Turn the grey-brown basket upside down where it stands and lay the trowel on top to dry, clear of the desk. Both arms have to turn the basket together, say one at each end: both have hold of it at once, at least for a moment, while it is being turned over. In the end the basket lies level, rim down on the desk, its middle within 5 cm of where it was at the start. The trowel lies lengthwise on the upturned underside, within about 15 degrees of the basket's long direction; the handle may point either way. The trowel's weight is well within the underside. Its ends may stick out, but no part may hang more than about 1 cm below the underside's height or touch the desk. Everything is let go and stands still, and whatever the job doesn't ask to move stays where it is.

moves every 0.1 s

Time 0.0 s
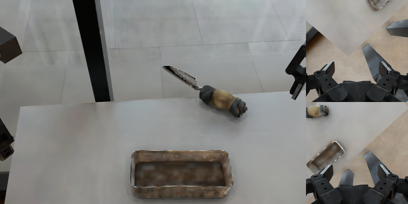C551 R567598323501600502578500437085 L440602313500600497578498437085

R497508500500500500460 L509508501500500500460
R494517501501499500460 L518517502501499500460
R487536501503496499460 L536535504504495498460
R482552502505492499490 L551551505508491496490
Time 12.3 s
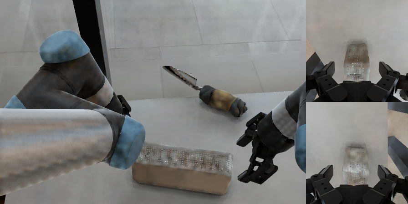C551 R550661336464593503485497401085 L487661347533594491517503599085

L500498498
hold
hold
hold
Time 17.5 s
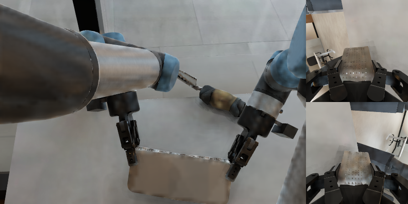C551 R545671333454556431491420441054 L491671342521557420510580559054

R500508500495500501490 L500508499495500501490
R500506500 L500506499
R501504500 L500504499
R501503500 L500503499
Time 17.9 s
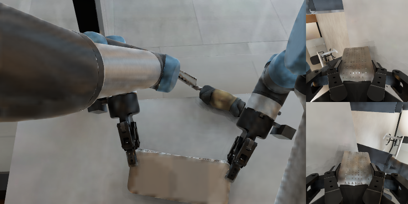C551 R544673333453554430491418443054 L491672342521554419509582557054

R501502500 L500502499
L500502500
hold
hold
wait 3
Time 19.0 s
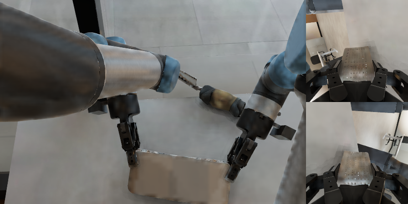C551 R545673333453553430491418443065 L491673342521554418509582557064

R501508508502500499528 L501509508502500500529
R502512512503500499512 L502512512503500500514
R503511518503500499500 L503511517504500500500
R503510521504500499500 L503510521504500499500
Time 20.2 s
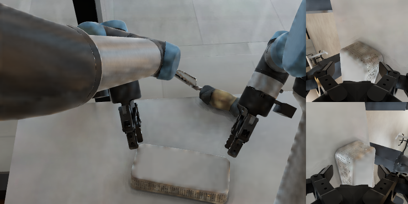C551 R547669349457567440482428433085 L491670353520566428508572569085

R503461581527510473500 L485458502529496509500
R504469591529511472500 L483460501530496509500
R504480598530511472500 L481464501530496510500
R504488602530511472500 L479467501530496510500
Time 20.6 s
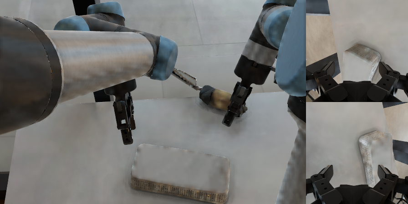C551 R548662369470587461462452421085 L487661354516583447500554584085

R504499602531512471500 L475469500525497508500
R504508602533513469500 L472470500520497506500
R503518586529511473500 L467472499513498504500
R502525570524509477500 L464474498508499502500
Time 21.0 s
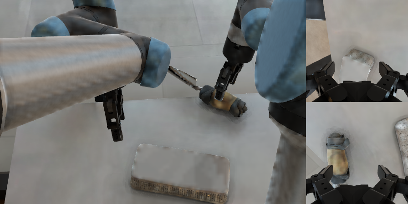C551 R549663391488598485448481417085 L482655354512592462496539592085

R500520547516506485500 L471480498504499501500
R499515528510504491500 L479487498
R498509515505502495500 L488492498
R497505507503501498500 L493496498
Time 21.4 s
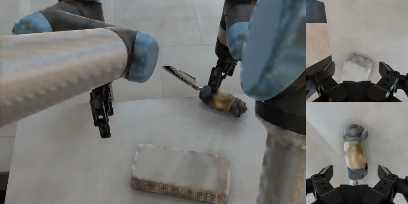C551 R550667402499600499442499419085 L475651354511593465495536593085

R497502503 L496497498
R497501501 L497498498
R497501500 L498498499
R498501499
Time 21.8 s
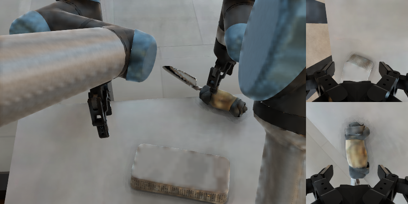C551 R549667403500600500442500419085 L475650353511593465495536593085

R499501498
R499501498
hold
hold
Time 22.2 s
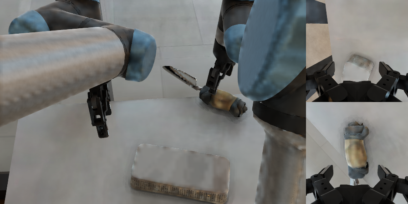C551 R549668402500600500442500419085 L474650353511593465495536593085

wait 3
R501505500500499500500
R501511500500497500500
R500525499500495500500
R500538499500492500500
R500543499500493500500
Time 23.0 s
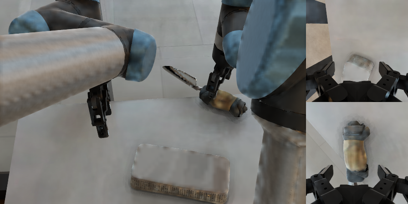C551 R549673402500600500445500417085 L474650353511593465495536593085

R500544499500495500500
R500537500500497500500
R501530500
R501520500
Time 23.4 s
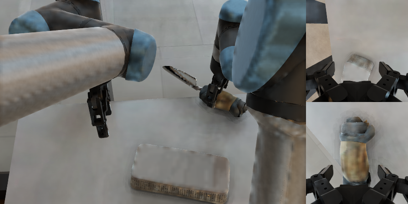C551 R549682402500600500448500415085 L475650353511593465495536593085

R501512500
R501507500
R500504501
R500502501
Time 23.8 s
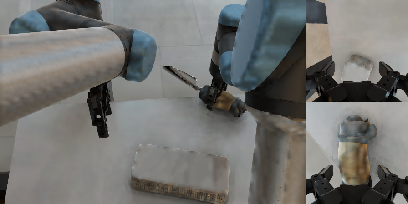C551 R549684402500600499448500415085 L475650353511593465495536593085

hold
hold
hold
hold
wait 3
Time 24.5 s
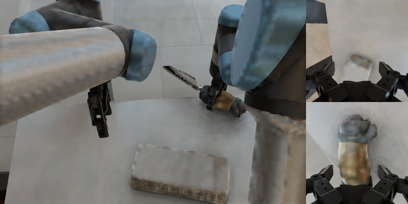C551 R549684402500600500448500415085 L475650353511593465495536593085

R500499500500500500460
R500499500500500500460
R500499500500500500460
hold
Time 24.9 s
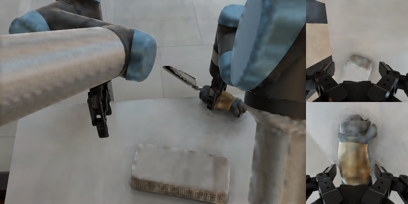C551 R549684402500600499448499415065 L475650353511593465495536593085

R500498500500500500460
R500498500500500500460
R500490500500500500460
R500481500500500500460
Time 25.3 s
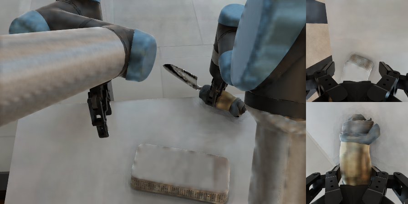C551 R549684402500600499448499415047 L475650353511593465495536593085

R496464491500499500460
R493449483
R485445466500494500490
R478446450500490500490
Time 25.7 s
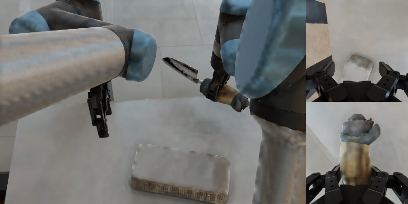C551 R548673398500600499449499414047 L475650353511593465495536593085

R472455436500487500490
R468464426500485500490
R466473420500485500490
R464480417500485500490
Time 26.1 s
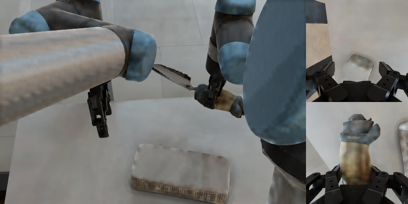C551 R542664384500600499458499409047 L475650353511593465495536593085

R464487415500485500490
R463491415500485500490
R464497417500485500490
R466500420500485500490
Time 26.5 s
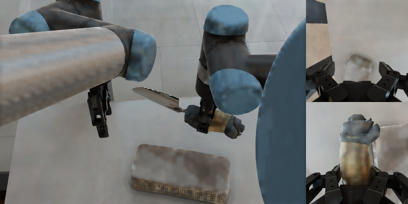C551 R533660362500600499471499404047 L475650353511593465495536593085

R469505428500485500490
R473509435500485500490
R478514447500487500490
R482517457500490500490
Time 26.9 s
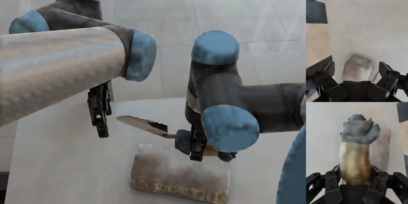C551 R526662346500600499482499402047 L475650353511593465495536593085

R487519469500493500490
R490520478500496500490
R494519486
R496519491
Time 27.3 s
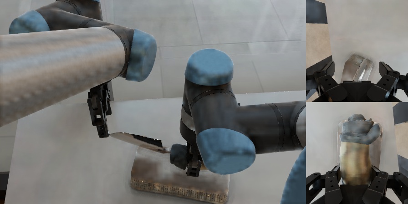C551 R524666340500600500486500401047 L475650353511593465495536593085

R498515494
R499511496
R499507497
R499505497
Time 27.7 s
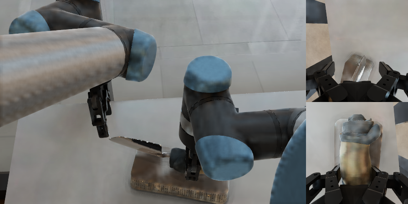C551 R524669339500600500487500401047 L475650353511593465495536593085

R499503498
R499502499
hold
hold
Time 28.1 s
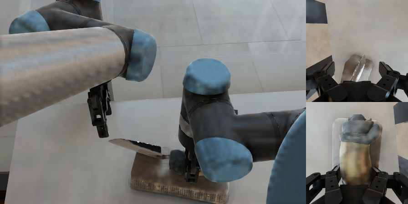C551 R523669339500600499487499401047 L475650353511593465495536593085

hold
hold
R500499500500500500538
R500499500500500500538
R500499500500500500538
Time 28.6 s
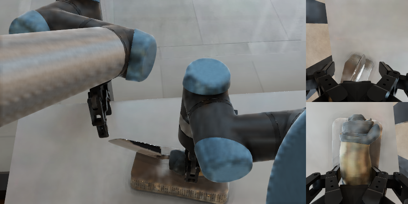C551 R523669339500600499487499401048 L475650353511593465495536593085

R500498500500500500538
R500493500501500500536
R501488501501500500520
R501474501501500500505
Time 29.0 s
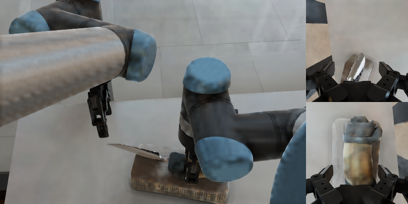C551 R523668339500600499487499401085 L475650353511593465495536593085

R502461501
R507444501
R512431501
R518432501
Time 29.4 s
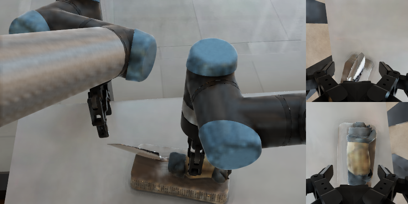C551 R524657339500600500487500401085 L475650353511593465495536593085

R523437501
R519454501
R514470501
R509483501
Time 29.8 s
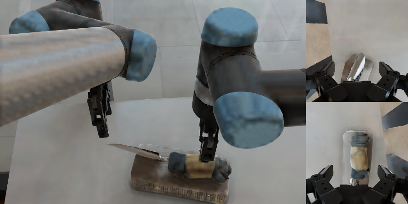C551 R529644339500600500487500401085 L475650353511593465495536593085

R505492501
R503496501
R502499501
hold
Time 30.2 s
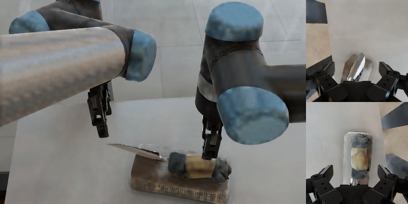C551 R530643339500600500487500401085 L475650353511593465495536593085

hold
hold
hold
hold
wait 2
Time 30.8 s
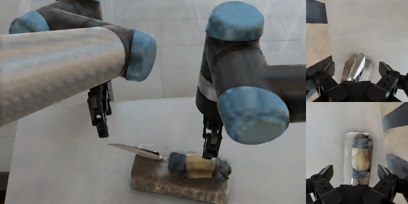C551 R530643340500600500487500401085 L475650353511593465495536593085

hold
hold
hold
hold
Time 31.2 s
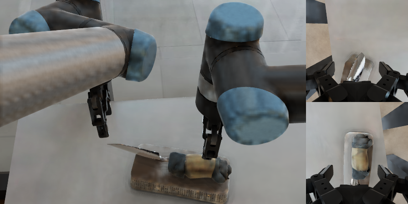C551 R530643339500600500487500401085 L475650353511593465495536593085

hold
hold
hold
hold
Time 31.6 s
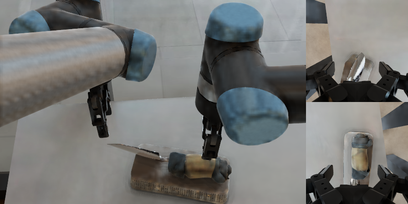C551 R530643339500600500487500401085 L475650353511593465495536593085

hold
hold
hold
hold
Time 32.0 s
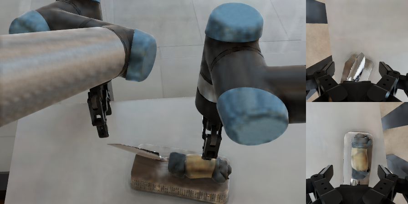C551 R530643339500600500487500401085 L475650353511593465495536593085

done
